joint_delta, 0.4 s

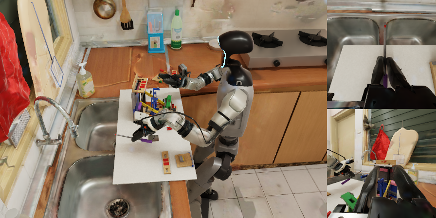R joints -19 -53 43 -12 45 -35 -8, 326 -75 174, 74 52 44, 58 -81 -3, 31. L joints -38 39 8 3 -80 72 50, 395 245 87, 75 13 -65, 21 -98 3, 5. Camera 143 1033 919, 12 -76 -64, -99 -16 0

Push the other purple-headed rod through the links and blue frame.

R500500500500500500500499 L503512487455469471479495
